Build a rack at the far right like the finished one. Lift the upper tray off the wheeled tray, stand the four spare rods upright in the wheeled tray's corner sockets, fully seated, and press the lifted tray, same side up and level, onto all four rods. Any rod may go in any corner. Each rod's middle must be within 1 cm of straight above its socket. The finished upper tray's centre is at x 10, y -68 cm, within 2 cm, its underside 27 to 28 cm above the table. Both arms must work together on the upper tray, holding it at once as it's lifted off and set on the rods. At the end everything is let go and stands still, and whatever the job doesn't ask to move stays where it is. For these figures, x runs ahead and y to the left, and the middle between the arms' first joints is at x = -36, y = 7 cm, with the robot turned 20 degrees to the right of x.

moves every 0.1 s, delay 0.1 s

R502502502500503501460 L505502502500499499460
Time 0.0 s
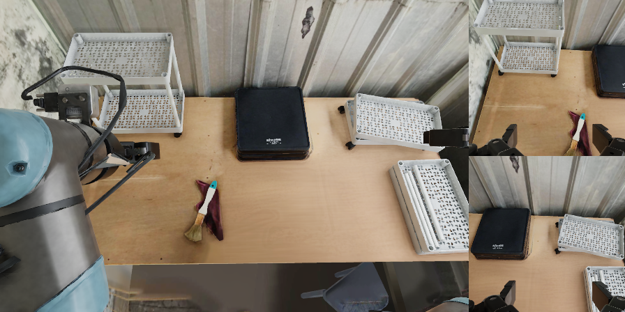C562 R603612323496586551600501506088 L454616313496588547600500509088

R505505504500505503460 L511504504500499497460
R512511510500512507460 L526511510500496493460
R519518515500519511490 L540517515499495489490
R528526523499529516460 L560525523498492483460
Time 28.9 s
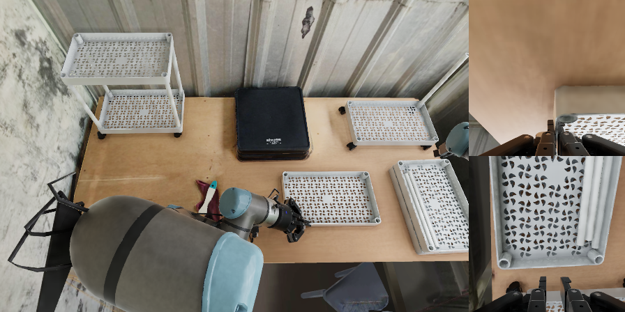C562 R665695355481596519402483491020 L563717307574567502498500600004

R469514401452491506500
R474514415458492505500
R477515426463493505500
R482514443472495504500
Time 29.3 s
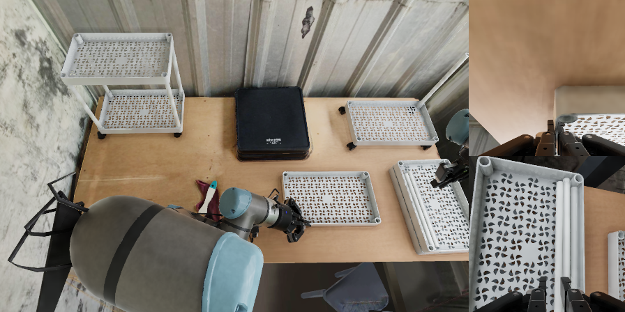C562 R658698331477595478404475493020 L563717307574567502498500600004

R487511458478496503500
R492507473486497502500
R495504484492498501500
R497502492496499500500
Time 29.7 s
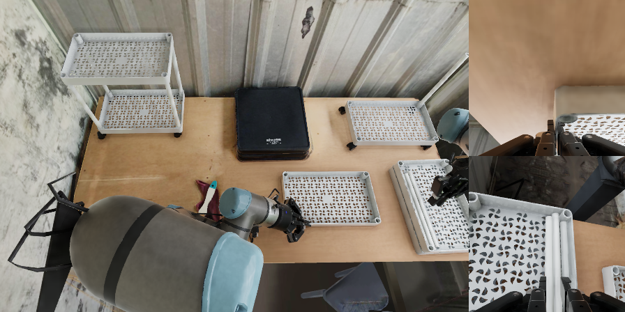C562 R655701320476588459404471495020 L563717307574567502498500600004

R498501496
R499501498
R499501498
hold
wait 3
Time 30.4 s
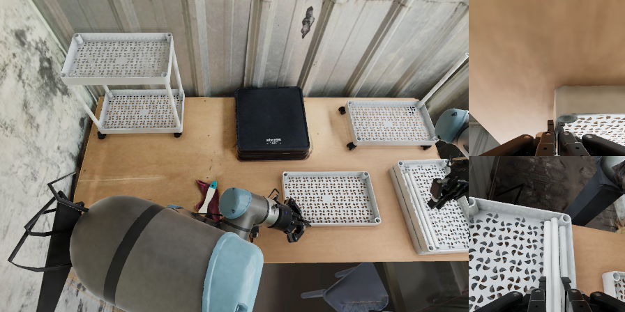C562 R654702318476587456404471495020 L563717307574567502498500600004

hold
R501508501
R501516501
R501522501
R501525501
R501523500
R500520500
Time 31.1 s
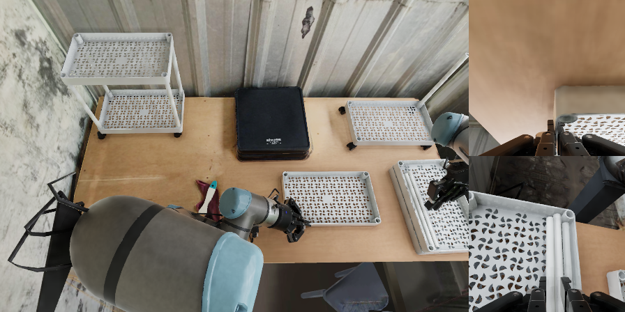C562 R654706318476587457404471495020 L563717307574567502498500600004

R500516500
R500512500
R502509500
R504506500500500498500
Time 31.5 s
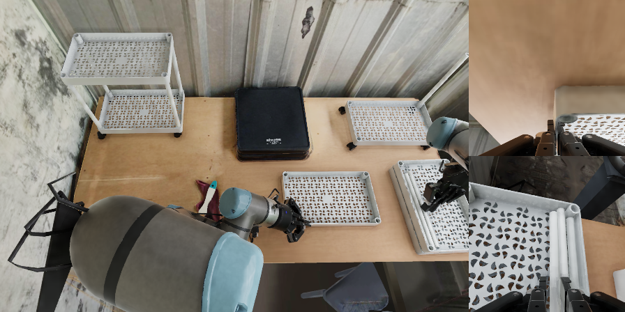C562 R654710318476587457404471495020 L563717307574567502498500600004

R507504500500500495500
R509502500500500493500
R510500501500500486500
R511499501501500481500
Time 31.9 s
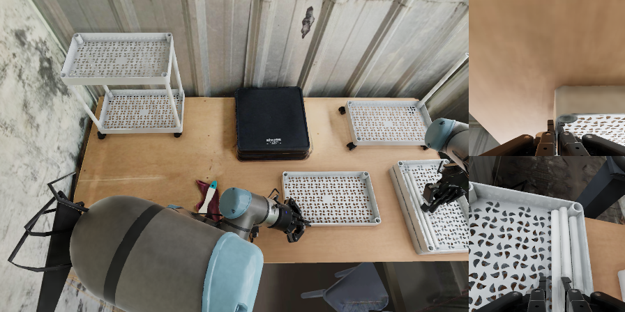C562 R655711318479587456404474495020 L563717307574567502498500600004

R509498501501500477500
R506498501501500475500
R504499501501500481500
R502498501501500487500
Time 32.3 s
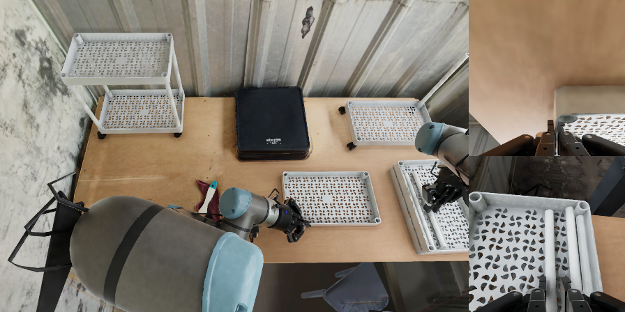C562 R657711318494590457401491494020 L563717307574567502498500600004

R501499501501500492500
R501499501501500496500
hold
hold
